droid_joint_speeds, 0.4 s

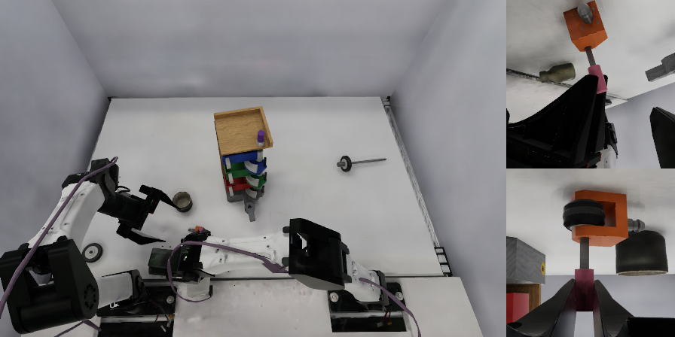R joints 84 127 99 -54 30 -104, 163 141 66, 51 6 -86, -10 100 2, 11. L joints 11 75 47 -64 30 -51, 182 230 105, 6 -51 -86, 88 -38 29, 92. Camera -109 9 852, 53 -2 -85, -2 -100 1

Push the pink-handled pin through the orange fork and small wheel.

[-0.01, 0.11, 0.17, -0.16, -0.04, 0.05, 1.00, 0.00, 0.00, 0.00, 0.00, 0.00, 0.00, 0.00]
